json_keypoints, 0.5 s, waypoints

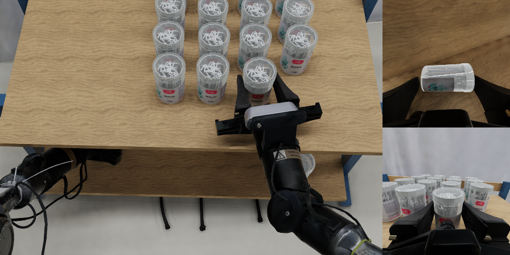R 416 -108 335, 99 12 -1, 12 -99 2, 50. L 475 187 76, 70 -42 -57, -49 -87 5, 98. Camera 5 20 989, 45 -2 -89, -5 -100 0
{"right": {"points": [297.1, -122.3, 336.0, 412.0, -73.2, 334.3, 420.4, -142.4, 335.5]}, "left": {"points": [390.8, 237.9, 144.5, 446.0, 135.7, 78.4, 503.8, 238.3, 73.1]}}

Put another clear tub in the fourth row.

{"right": {"points": [302.3, -120.3, 335.1, 419.5, -90.8, 334.6, 423.1, -118.8, 334.6]}, "left": {"points": [397.9, 232.6, 142.6, 453.3, 129.4, 77.5, 512.5, 233.0, 73.0]}}
